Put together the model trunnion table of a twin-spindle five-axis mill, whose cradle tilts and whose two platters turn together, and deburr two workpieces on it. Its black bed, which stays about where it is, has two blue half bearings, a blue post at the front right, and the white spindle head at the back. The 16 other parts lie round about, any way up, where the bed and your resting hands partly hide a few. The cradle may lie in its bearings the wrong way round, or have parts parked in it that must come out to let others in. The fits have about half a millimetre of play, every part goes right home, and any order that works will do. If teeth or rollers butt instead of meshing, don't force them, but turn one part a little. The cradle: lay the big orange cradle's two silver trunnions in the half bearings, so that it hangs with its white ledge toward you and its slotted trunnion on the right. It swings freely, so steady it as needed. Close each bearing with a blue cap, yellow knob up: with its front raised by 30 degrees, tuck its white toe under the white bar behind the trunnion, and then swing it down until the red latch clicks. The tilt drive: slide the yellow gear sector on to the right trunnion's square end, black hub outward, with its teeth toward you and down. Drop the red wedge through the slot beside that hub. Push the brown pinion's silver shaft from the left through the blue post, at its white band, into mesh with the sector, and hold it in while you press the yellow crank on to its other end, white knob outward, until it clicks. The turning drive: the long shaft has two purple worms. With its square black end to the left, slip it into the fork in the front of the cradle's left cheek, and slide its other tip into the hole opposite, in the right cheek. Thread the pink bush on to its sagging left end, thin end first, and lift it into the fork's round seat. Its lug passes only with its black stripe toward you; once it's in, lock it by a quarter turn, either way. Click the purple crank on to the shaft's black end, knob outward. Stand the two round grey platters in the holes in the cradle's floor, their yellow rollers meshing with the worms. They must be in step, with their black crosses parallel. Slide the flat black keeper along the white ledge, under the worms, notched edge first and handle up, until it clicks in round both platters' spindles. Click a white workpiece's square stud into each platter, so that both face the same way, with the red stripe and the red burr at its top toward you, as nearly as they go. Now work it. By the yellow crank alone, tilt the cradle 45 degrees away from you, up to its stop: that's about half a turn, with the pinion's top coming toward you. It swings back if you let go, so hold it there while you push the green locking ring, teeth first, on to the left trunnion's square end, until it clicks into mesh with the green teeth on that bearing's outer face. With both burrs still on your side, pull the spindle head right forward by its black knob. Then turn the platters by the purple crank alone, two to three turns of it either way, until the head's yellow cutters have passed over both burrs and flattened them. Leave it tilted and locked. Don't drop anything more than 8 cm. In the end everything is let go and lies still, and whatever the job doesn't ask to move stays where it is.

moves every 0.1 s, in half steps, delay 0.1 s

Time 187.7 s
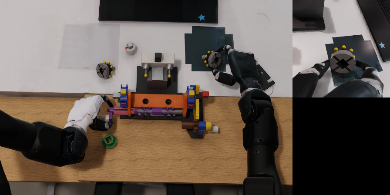C570 R552764375441569541528470591043e567734275 L477765336558581502499498600037e419687303

R510490497e517504490
R507504495e513502492
R510508497
R510502499
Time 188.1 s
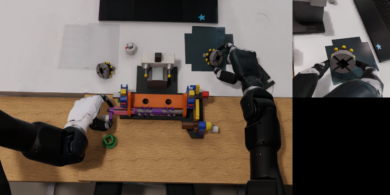C570 R552761374440569541528471591043e569735274 L477765336558581502499498600037e419687303

R506500499
R506502499
hold
hold
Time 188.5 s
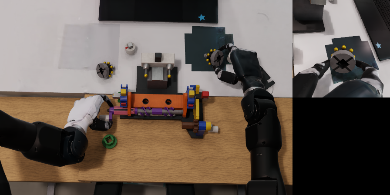C570 R553761374441569541529470591043e569735274 L477765336558581502499498600037e419687303

hold
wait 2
R473468495499490492490
R449436492500476484490
R433412492503468477490
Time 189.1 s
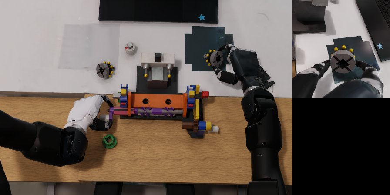C570 R551759373441571538525471593043e570735274 L477765336558581502499498600037e419687303

R435406494505466475490
R430412486505464471490
R425420479504460467490
R419434465503456461490
